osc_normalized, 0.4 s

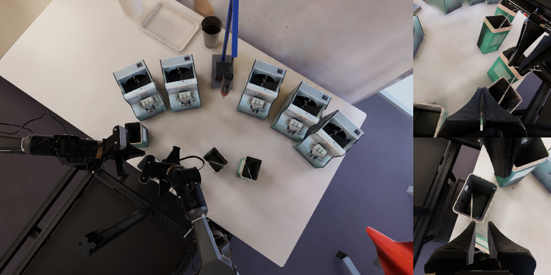R 123 3 176, -10 46 -88, 96 29 4, 14. L 124 95 175, 40 -65 -64, -70 -67 24, 0. Camera 171 -138 989, 15 9 -98, 55 -84 1

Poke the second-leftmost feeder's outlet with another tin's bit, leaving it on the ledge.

[-0.039, -0.022, -0.008, -0.015, 0.029, 0.048, 0.71, -0.012, -0.029, -0.006, -0.025, -0.005, -0.023, 1.00]
